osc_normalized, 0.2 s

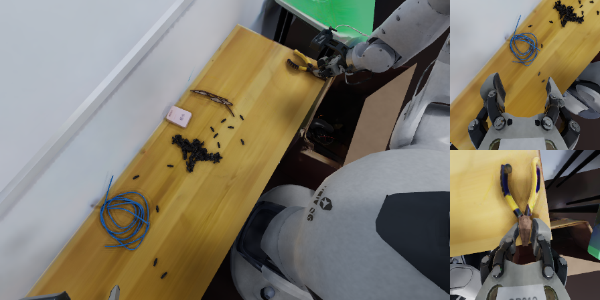R 256 -507 19, 53 -10 -84, -20 -98 0, 24. L 406 363 205, 46 -53 -71, -75 -66 0, 87. Camera 247 128 752, 17 -27 -95, -85 -53 0

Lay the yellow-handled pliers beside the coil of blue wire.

[0.023, 0.042, 0.166, -0.006, -0.017, 0.050, 1.00, 0.000, 0.000, 0.000, 0.000, 0.000, 0.000, -0.40]
